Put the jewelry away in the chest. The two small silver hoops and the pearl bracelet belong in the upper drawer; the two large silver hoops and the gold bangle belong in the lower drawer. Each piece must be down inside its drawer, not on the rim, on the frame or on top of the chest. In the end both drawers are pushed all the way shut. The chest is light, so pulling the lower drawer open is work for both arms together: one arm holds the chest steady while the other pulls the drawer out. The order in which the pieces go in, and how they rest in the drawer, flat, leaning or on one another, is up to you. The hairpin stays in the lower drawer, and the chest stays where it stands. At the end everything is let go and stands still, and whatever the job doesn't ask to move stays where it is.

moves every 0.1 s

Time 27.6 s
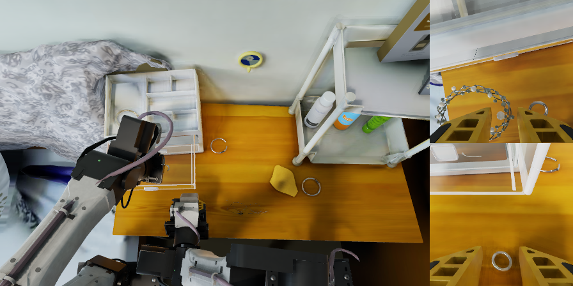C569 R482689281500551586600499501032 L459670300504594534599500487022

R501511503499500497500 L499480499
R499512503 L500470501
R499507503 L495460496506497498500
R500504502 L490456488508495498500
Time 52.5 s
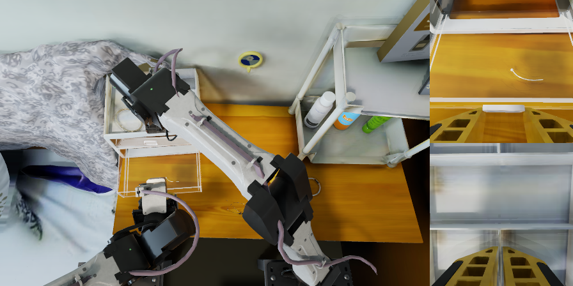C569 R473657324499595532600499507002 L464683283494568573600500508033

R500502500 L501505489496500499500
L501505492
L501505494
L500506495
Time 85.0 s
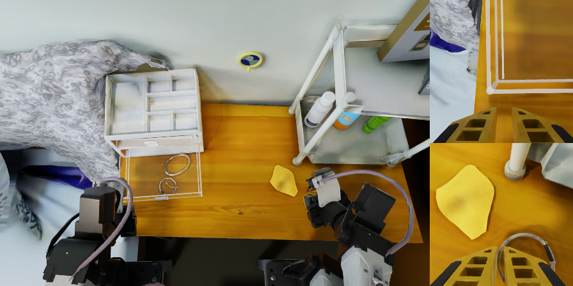C569 R561685285481579558594498534004 L440685274497590543600500507012

R500479514509496500500
R498487509506497501500
R499493505504498501500
R500497502
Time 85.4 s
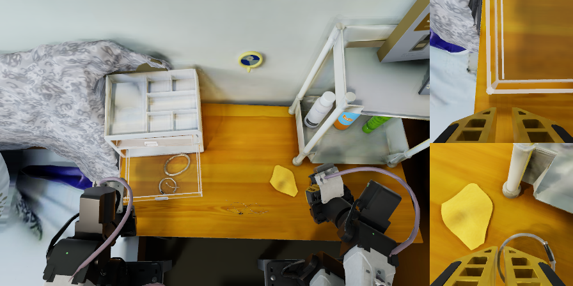C569 R561681287478575563593496537004 L440685274497590543600500507012

R500498501
hold
hold
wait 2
R486496500499498499500
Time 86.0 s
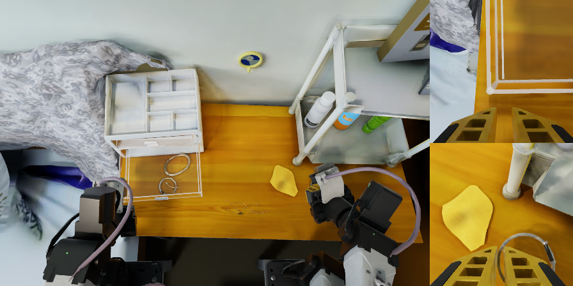C569 R560680288478574563592495538004 L440685274497590543600500507012

R471492500499494498500
R477494499498497499500
R477497499495499499500
R473498499494498498500
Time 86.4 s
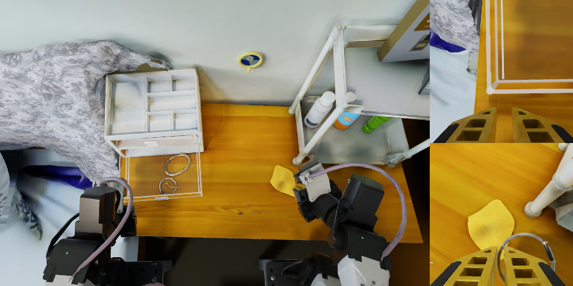C569 R550677289472574561587493549004 L440685274497590543600500507012

R465496500494495498500
R480498500495500498500
R481498501495501498500
R475498502495499497500
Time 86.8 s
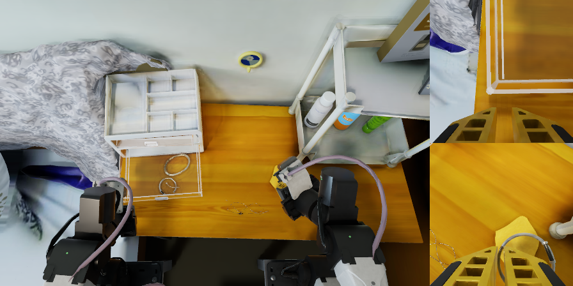C569 R539674289467575557581493558004 L440685274497590543600500507012

R466496503495496496500
R479499503496500496500
R480498504496500496500
R475498504497498496500
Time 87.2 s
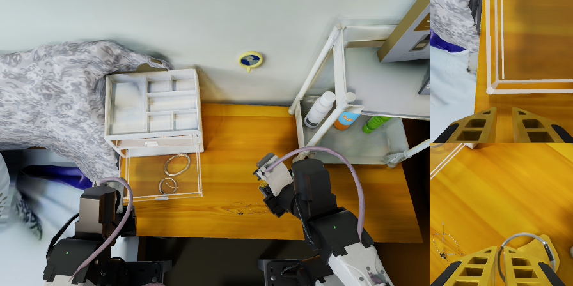C569 R528672290463578550575493566004 L440685274497590543600500507012

R466494505497495496500
R478498503497498496500
R477497504498498496500
R472496505498497496500
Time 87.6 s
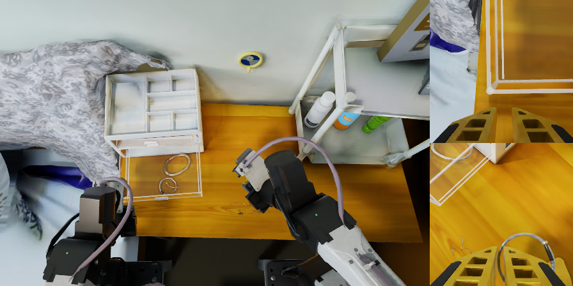C569 R517670291460580545568494573004 L440685274497590543600500507012

R464495505498494496500
R476498504498497496500
R475498504499497496500
R471497504498495496500
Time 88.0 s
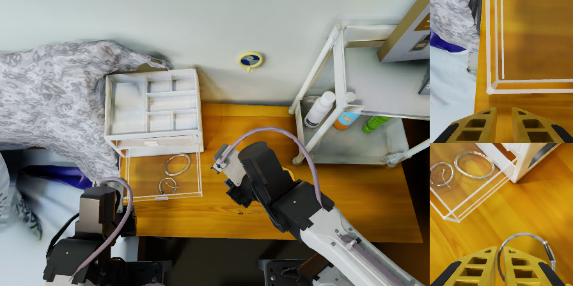C569 R508667292458581540562494578004 L440685274497590543600500507012

R463496504498493495500
R475499502498496496500
R475501501498495495500
R472500501497494495500
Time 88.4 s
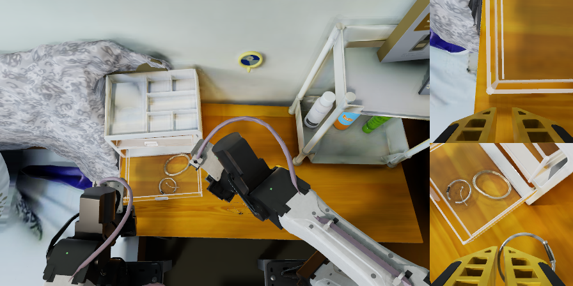C569 R495664294455583534553494584004 L440685274497590543600500507012

R463498502497492494500
R474501501498494495500
R473501501499493495500
R470501500498491495500
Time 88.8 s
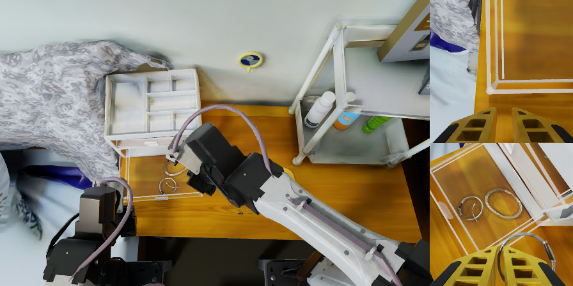C569 R484661296455584529547495588004 L440685274497590543600500507012

R461499501498489495500
R472502499499491495500
R471511497498487495500
R468519497497483494500
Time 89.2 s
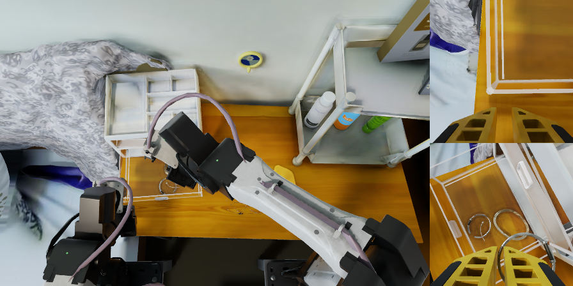C569 R475659297454585524539495592004 L440685274497590543600500507012

R473520496497485494500
R487532493496482494500
R498539492496480494500
R500535494497484495500
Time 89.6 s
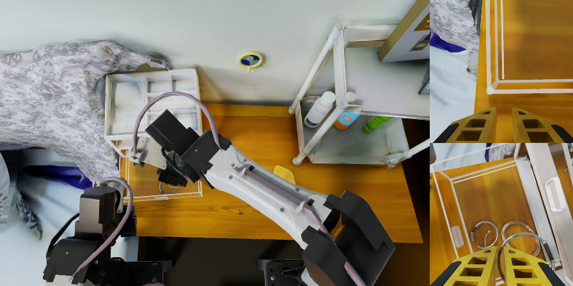C569 R468667297454588512520497598004 L440685274497590543600500507012

R505537495497486495500
R508536496497487496500
R512539494496489495500
R514542492495490493500
